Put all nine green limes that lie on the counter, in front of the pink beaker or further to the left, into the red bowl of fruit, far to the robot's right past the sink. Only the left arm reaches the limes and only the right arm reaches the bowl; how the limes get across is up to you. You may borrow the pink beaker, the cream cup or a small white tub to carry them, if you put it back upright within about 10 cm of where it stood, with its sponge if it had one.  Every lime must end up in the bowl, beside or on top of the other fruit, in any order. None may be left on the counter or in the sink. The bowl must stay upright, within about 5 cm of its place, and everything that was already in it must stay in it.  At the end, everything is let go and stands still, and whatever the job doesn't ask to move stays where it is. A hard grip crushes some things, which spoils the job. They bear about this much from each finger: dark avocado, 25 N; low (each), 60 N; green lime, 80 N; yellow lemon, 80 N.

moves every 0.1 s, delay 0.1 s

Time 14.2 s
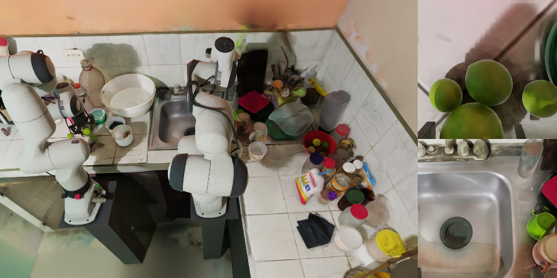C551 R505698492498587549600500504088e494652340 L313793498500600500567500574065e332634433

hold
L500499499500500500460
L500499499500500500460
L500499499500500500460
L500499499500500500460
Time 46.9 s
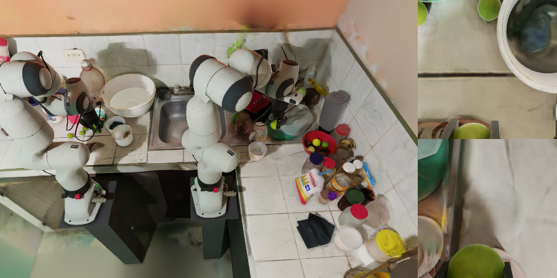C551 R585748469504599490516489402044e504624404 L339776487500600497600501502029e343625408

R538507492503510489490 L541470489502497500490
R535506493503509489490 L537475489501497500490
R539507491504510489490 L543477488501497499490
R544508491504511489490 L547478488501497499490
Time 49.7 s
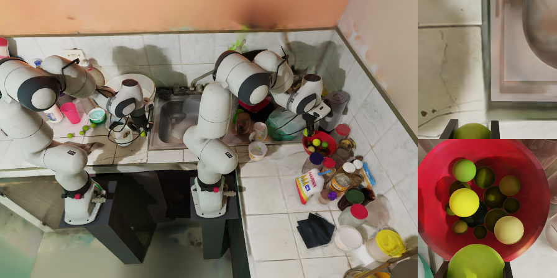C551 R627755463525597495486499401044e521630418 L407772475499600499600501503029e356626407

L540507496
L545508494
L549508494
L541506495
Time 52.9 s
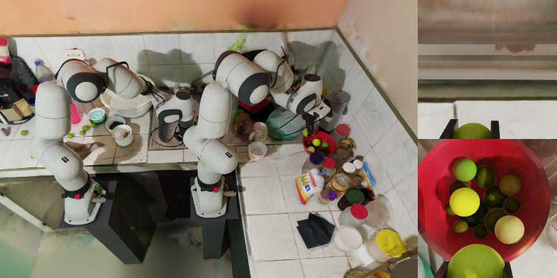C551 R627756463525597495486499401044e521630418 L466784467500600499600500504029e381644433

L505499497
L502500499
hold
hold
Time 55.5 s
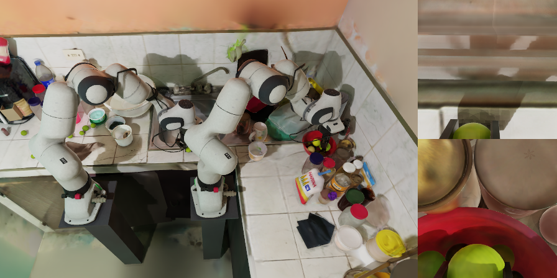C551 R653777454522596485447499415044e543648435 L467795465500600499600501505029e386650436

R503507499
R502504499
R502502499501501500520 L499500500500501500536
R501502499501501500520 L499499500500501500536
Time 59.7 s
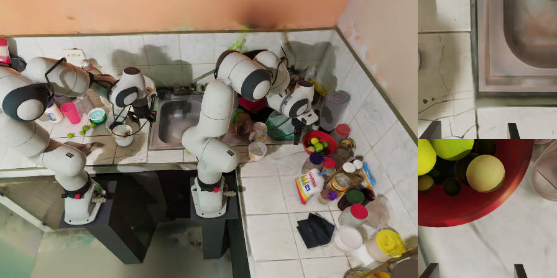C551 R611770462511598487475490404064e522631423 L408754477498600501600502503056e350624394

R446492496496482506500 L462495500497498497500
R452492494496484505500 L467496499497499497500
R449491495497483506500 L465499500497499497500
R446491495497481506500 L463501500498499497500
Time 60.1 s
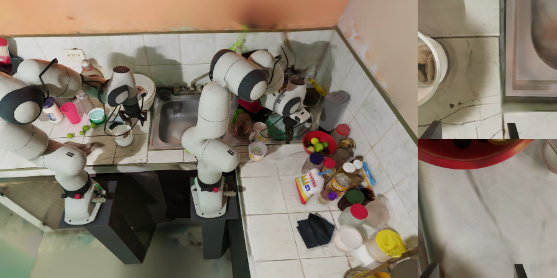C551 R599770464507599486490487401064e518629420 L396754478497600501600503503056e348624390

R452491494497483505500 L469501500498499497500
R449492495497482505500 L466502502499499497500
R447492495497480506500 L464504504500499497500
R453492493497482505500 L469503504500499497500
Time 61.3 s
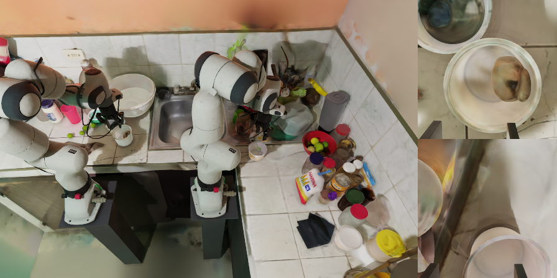C551 R565771470500599484544486411064e507625411 L365762481500600498600500504056e344624389

R452493494500483505500 L464506507
R448493494500482505500 L461508508
R446493495501481505500 L459510509
R451493494501484505500 L464510509
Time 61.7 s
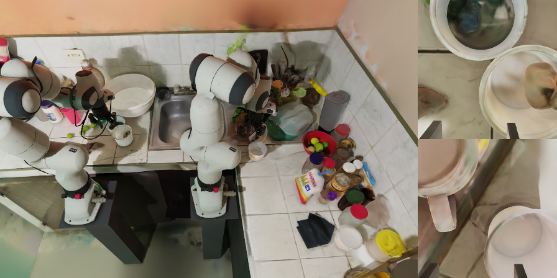C551 R553771471499599484561488422064e504625408 L354764483500600499600500504056e343624390

R449493493501483504500 L460512510
R447494492501482504500 L458513510
R453494492500484504500 L463512510
R450494492500484504500 L460513511
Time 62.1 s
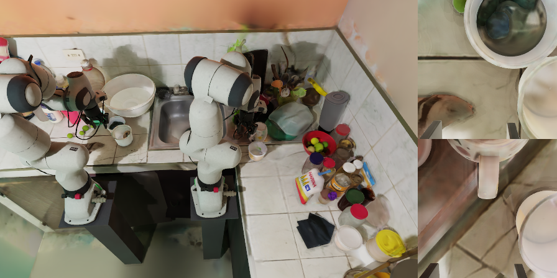C551 R541771473499599484574490433064e501624405 L343767484500600500600500504056e342624393

R448494491501483504500 L457513512
R454494490501485504500 L461511512
R452494489501484504500 L457512513
R450495489501484504500 L455512514
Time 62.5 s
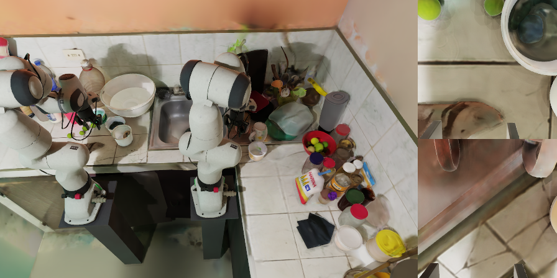C551 R529771474498599484584493446064e499624402 L332770485501600500600499504056e341624398

R456495489500486503500 L460511514
R453496488500486503500 L456512514
R451497487500485503500 L454513514
R457497487501487503500 L458512513
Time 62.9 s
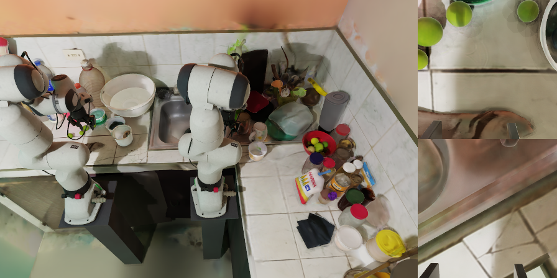C551 R517772475498599484591495459064e498624400 L322773487501600500600499504056e339625404

R455499486501487503500 L455513513
R454500485501487503500 L453514514
R460500486501489502500 L459513513
R458503486502489502500 L456514513
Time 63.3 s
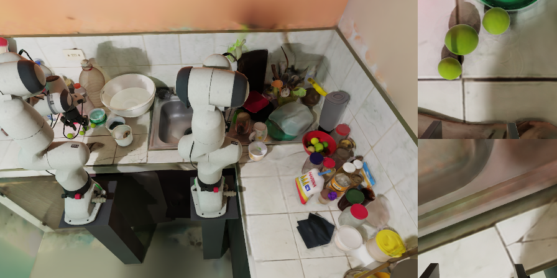C551 R504773474498598483595497470064e497624399 L310776489500600500600500503056e337626410

R456504486502489502500 L454515514
R462504486502490502500 L460513513
R461506485502492502500 L458514513
R459509484501494501500 L456515514
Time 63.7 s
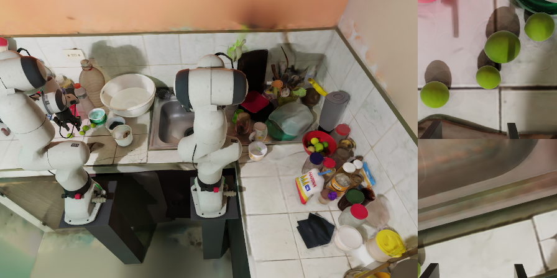C551 R492774473498599484598499480064e496624399 L299779490499600499600501503056e334628417

R465509484501496501500 L462513513
R463511483 L470511512
R464513483 L480509510
R467514484 L487506509
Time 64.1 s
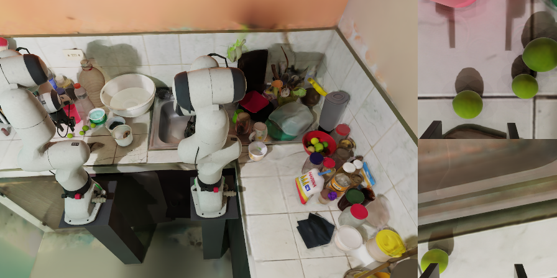C551 R481776471497599485599501484064e495624400 L290781492499600498600501503056e332630422

R470515484 L491504508
R475514485 L493503507
R479513486 L493502507
R483511487 L494503506
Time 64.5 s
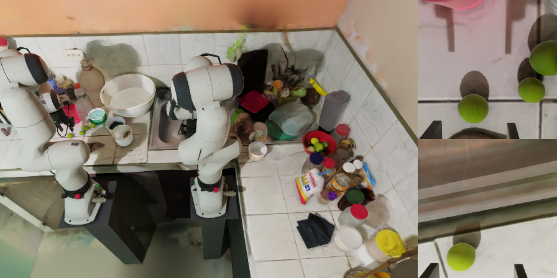C551 R473779468497599485599501485064e494624402 L290782493499600498600501503056e332630424

R486510488 L494503505
R488508489 L496503503
R489507489 L498502502
R491507490
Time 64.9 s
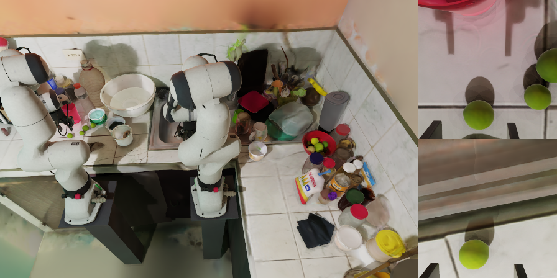C551 R469781467497599485599501485064e493624404 L288782494500600499600500504056e331631425

R491506490
R491507490 L502498499
R493506491 L503498499
R495505492 L503498499
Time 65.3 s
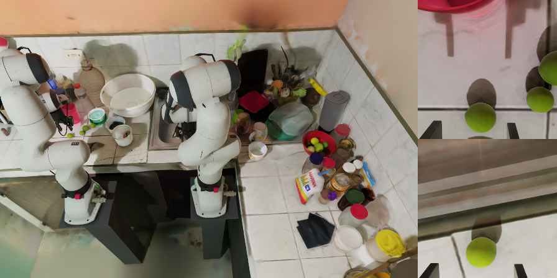C551 R467781467497599485599501485064e492624405 L287783494500600499600500504056e331631426

R497504492 L503498499
R497504493 L502498499
R497504493 L502498500
R497504493 L502498500
R498503493 L502498500
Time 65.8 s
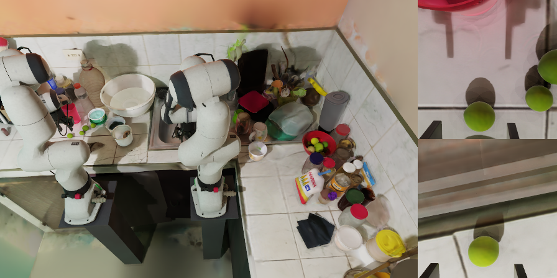C551 R466782466497599485599500484064e492624405 L288783494500600498600500504056e331631426

R500503495 L501498500
R501502496 L501498499
R502501498 L501498499
L501498499
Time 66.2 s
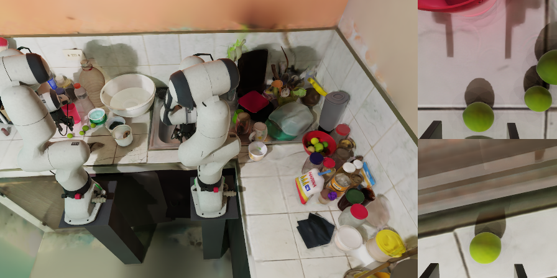C551 R466783465498599484599500483064e492624406 L288783494500600499600500504056e331631426

hold
hold
hold
hold
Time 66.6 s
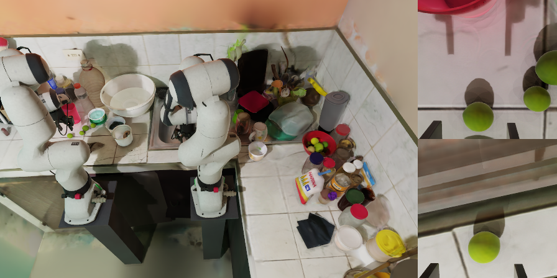C551 R466783465498599484599500483064e492624406 L288782494500600499600500504056e331631426

hold
hold
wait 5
R501507499 L499509498
R502516498 L499518496
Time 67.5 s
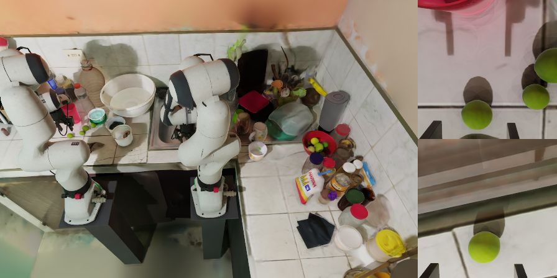C551 R466783465498599485599500483064e491624407 L288782494500600498600500504056e331631426

R502524497 L498527497
R502531496 L497535498501500501500
R500533496 L496537501
R499532497498497500500 L495537502
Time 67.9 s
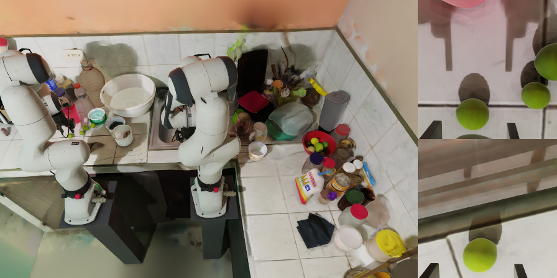C551 R467788464497599487598500481064e490625412 L289788492501600500600499506056e330632428

R498526499498497500500 L495530503
R497520500498497501500 L494524504
R496512502498497501500 L494516506
R495507504498497501500 L494511507
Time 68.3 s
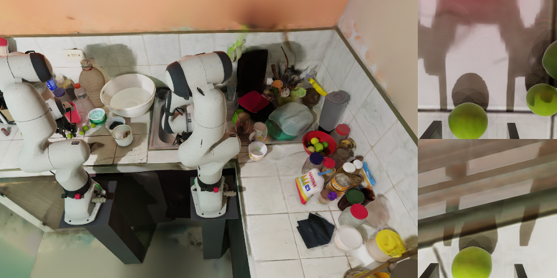C551 R468794463498599486598499481064e487626420 L289793491501600500600499506056e329635433

R495505504499497501500 L494509508
R495504504499497501500 L494509508
R496504503499497501500 L494509507
R496504503499497501500 L494509507
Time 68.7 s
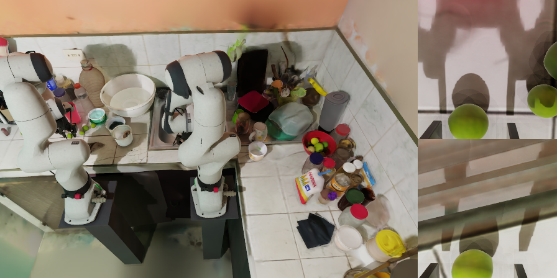C551 R468794463498599486598500482064e487627421 L289794491501600500600499506056e329635434

R496504502499498501483 L495509506500501501489
R497504501499498500483 L496508504499501501489
R498503500499499500484 L498505502499500500489
L499502501
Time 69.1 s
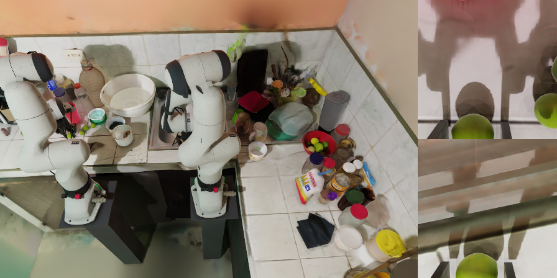C551 R467795464497599485599500483047e486627423 L288796492500600499600500505045e328637436

hold
L501497500
L502497499
L502497499
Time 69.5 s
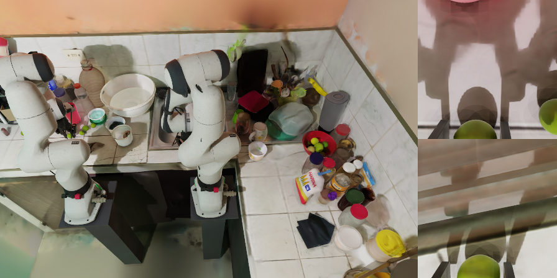C551 R467796464497599484599500484047e486628424 L287797493500600499600500505045e328637437

L502497498
L502497498
L502497498
L502497498
L502497498
R501498500500500500460 L502497499500500500460
R501498500500500500460 L502497499501500500460
R501498500500500500460 L501498499500500500460
R501498500500500500470 L501499498500500500469
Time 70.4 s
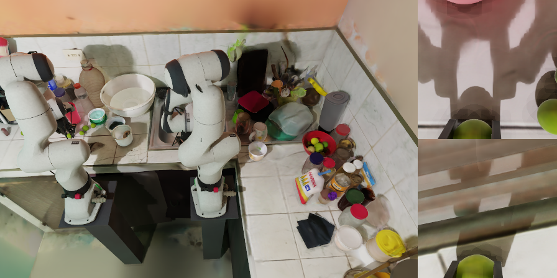C551 R467796464497599484599500484030e486628424 L288796493500600499600500505031e328637437

R501498500500500500471 L501500497500500500469
R501498500500500500471 L501501498500500500469
hold
hold
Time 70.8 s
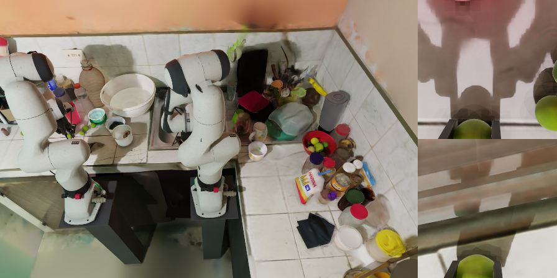C551 R467796464497599484599500484030e486628424 L288796492500600499600500505031e328637436

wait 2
R503488501 L499488501
R506477502 L499476501
R522465507 L509458498
R537455513 L519444495
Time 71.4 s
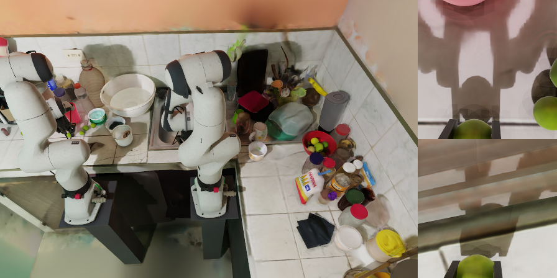C551 R468792465497599483599500485030e489626418 L288792494501600500600499505031e330634431

R551451516 L537439491
R559450516 L550439488
R562452513 L559444486
R562453511 L561449484
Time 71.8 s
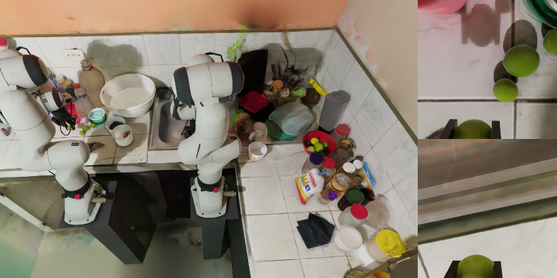C551 R484778470497599483599500483030e495624402 L301774492502600500600498504031e335627414

R560455510501501499490 L562451484
R559457511501504499490 L561452485500499503490
R551464510501506498490 L553458487500499504490
R544471508500508498490 L545464489500499504490
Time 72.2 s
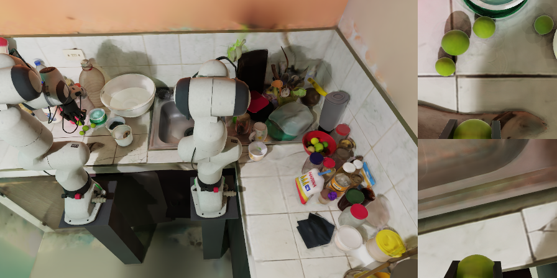C551 R502765472496599485598500479030e497625388 L321761489503600500600497504031e340624395

R534479506500507498490 L532473492500499504490
R535481505499508497490 L530478493499499504490
R539482505499510497490 L533481494499499503490
R531486505499509497490 L524486496499498503490
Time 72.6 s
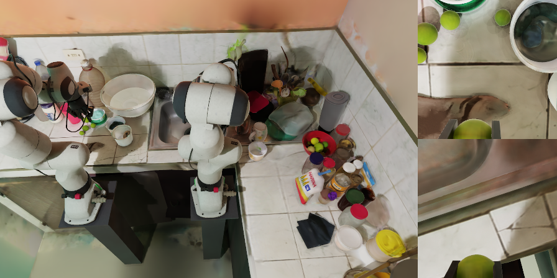C551 R512759472496599485595499470030e496626383 L333753486502600500600498503031e342625384

R535486505499511497490 L529487497500498503490
R538486504499513496490 L534488496500498502490
R531489504499511496490 L528490497
R535490503499514496490 L534492496
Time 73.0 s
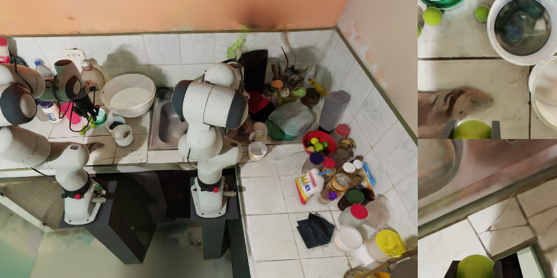C551 R522755472496599486592498460030e495626383 L341751484500600500600500502031e343625379

R539491503498516496490 L539493496500497500490
R532494503498513496490 L531495497500497500490
R538496503498515496490 L535498496500497501490
R542498503497517495490 L539500496500497501490
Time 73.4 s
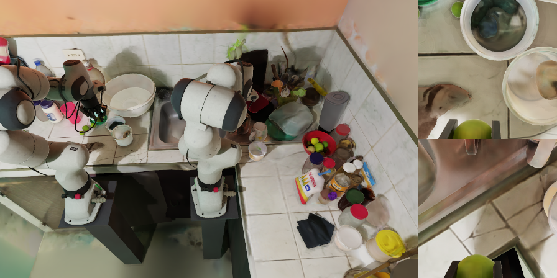C551 R531752472496599487586497448030e494626383 L351750483500600500600500502031e343626377

R535501503497514496490 L532500497500497500490
R539503503496516496490 L536503497
R544506503496518495490 L538506498500497500490
R537508504495514495490 L531505500500497500490
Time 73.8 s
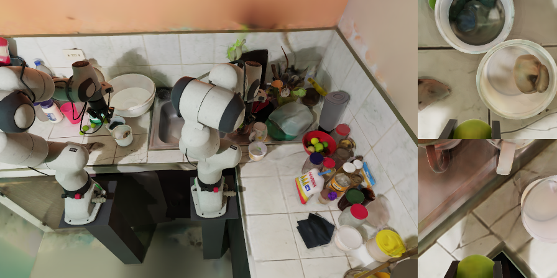C551 R540750470496599489576495436030e494626384 L361751480500600499600500502031e343626377

R542509504496516494490 L536508500
R546510505497518493490 L540511501500497500490
R539510507497514494490 L533511503
R543511506498516494490 L538514502
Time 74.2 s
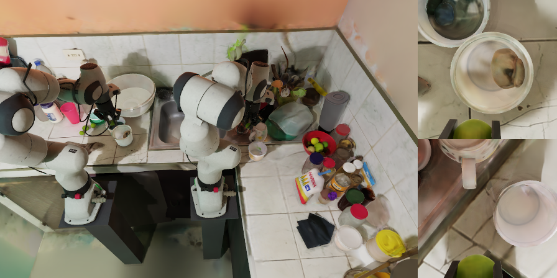C551 R550750468498599488565492425030e494625387 L370752478500600500600500502031e344626378

R548511506499518492490 L542516502
R540511507499515493490 L536513503
R544512505499516493490 L540514503
R548512505500518492490 L545514503
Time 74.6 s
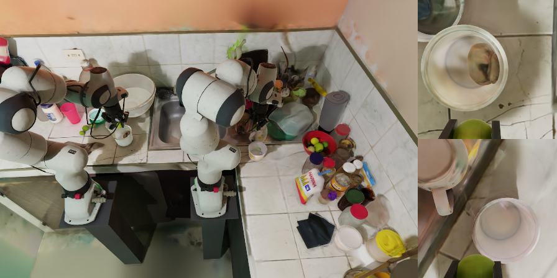C551 R560750467501599489553490416030e496625390 L378756476499600500600501502031e345625381

R541511506499514493490 L538511505
R544512504499515492490 L544512505
R548512504500517492490 L548514504
R540512506500514493490 L541511505
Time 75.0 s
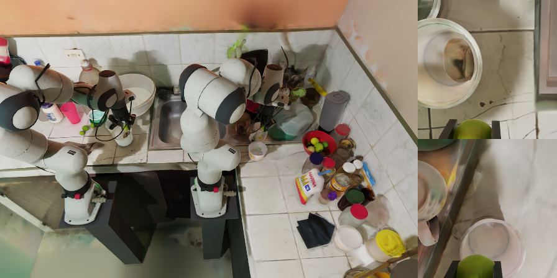C551 R570750466506599491538490408030e497624393 L387758475499600501600501503031e347625385

R544512504500515493490 L545513504
R549513504501516492490 L549515503499497499490
R541512505500513493490 L542512504499497499490
R545513504500514493490 L546514502
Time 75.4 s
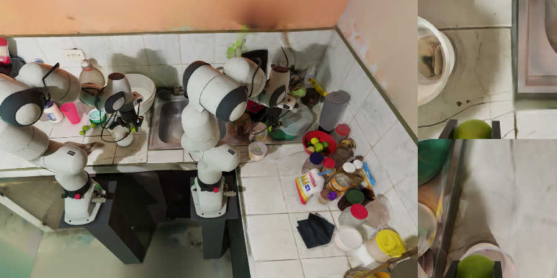C551 R580751465510599493524491403030e499624396 L397761474499600501600501503031e350624390

R549513504501515492490 L549515502
R542513506500512493490 L541513504
R545514505501512493490 L545514503
R549514505501513493490 L548516503
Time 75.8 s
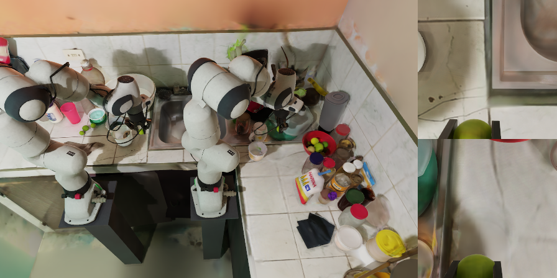C551 R590751463515599495511493401030e502624399 L406764472500600500600500504031e353625396

R541514505501511494490 L540514504
R546514504500511494490 L544515504
R550514504501512494490 L548517503
R542514506500509495490 L540514505
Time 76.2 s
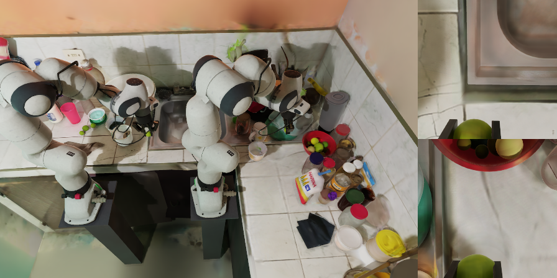C551 R600751462519598497499497400029e505625403 L416767471500600500600500504031e356625402

R546515506500509495490 L545516503
R549516507501510495490 L548518503
R541516508501508496490 L541515504
R545516508501506496490 L546517502
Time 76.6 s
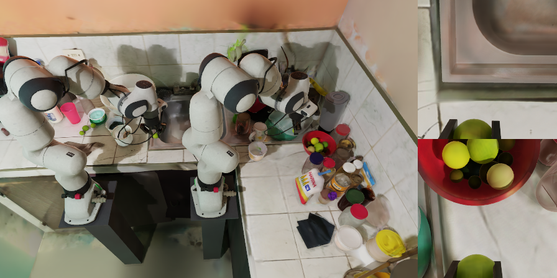C551 R611751461523597497492499400029e510625407 L426769469500600500600500504031e359627409

R548517510501505497490 L549518502
R540516511501504498490 L541516503
R542517511 L546518502
R545518511 L549519502
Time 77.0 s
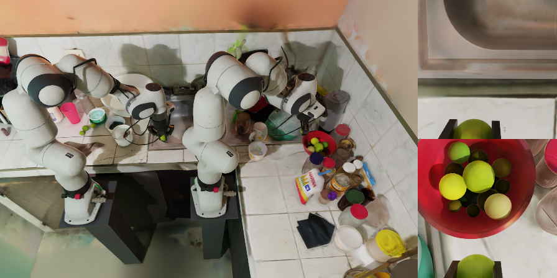C551 R620751460525597497487500401029e514627411 L435772468500600499600500504031e363629416

R537518511 L541517503
R529518511 L545519502
R518518512 L547520502
R512517512 L539518504
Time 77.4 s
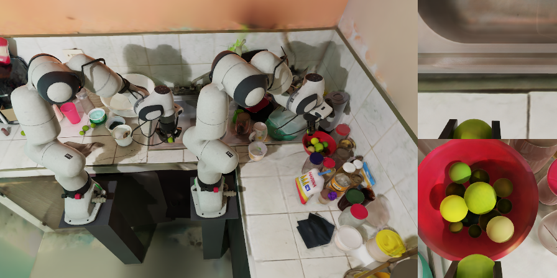C551 R627751460526597497486500401029e518628415 L445775466500600499600500504031e367632421

R509516512 L540519504
R508515512 L537519505
R507515510 L535518505
R505514508 L528516505
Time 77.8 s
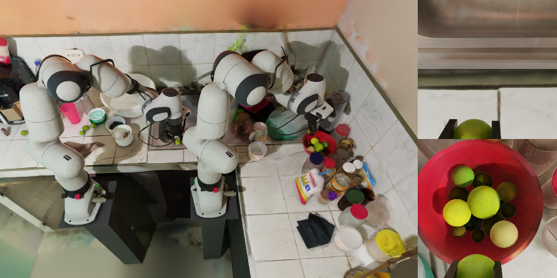C551 R629752461526597498487501401029e520629417 L455777465501600499600499504031e372636426

R502512505 L525516505
R500507503 L522515506
L521514506
R498497499 L520513506
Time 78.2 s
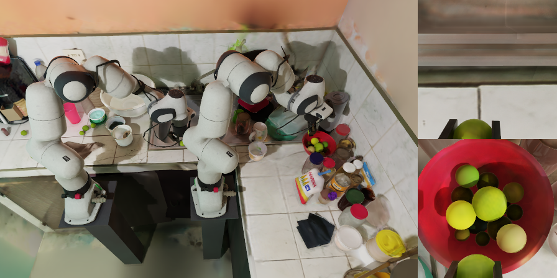C551 R630756463525597496487499401029e522631420 L460779464502600498600499503031e375638428

R498496498 L518513506
R498496498 L517513506
R497497498 L516514506502499502490
R497497498 L516514506502499502490
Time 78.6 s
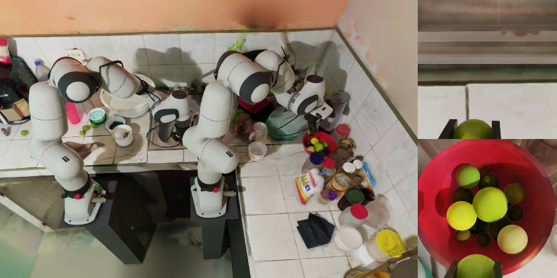C551 R630756463526597496487500401029e522631420 L463779464502600498600498503031e377640429

R497497498 L513513507501498502490
R497497498 L511512507501498502490
R497497498 L509511508502498502490
R497497498 L507511507502498503490
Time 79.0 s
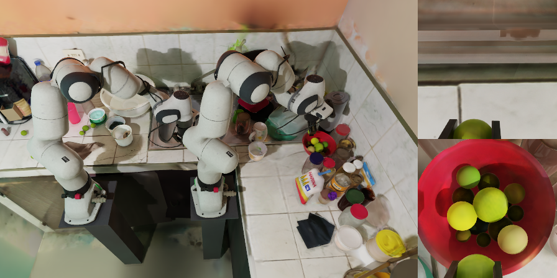C551 R630756463526597497487500401029e522631420 L465780464502600498600498503031e378641430

R497499497 L507510506502498503490
R496500497 L507510506502498503490
R496501497 L507509505
R496501498 L505508504
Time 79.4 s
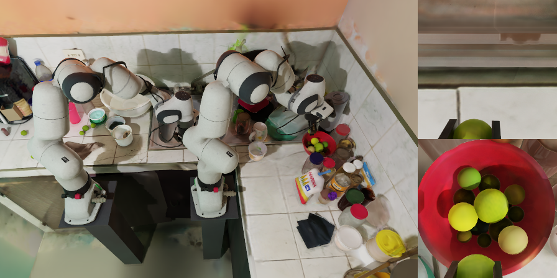C551 R630755463526597497487500401029e522630420 L466782465500600500600500504031e380642431

R497501498 L503505503
L500501502
L499498500
L498496499
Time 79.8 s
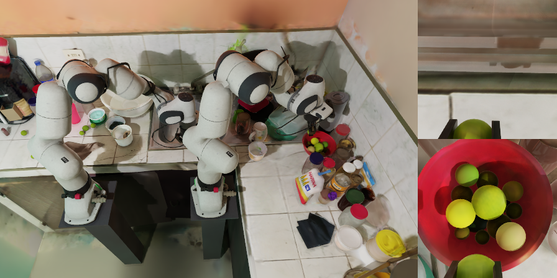C551 R629755463525597497487500401029e522630419 L467784466499600499600501505031e381644433

L498496499
L498496499
L498496499
L498496499
L498497499
L498497499
L498499498
L498500498
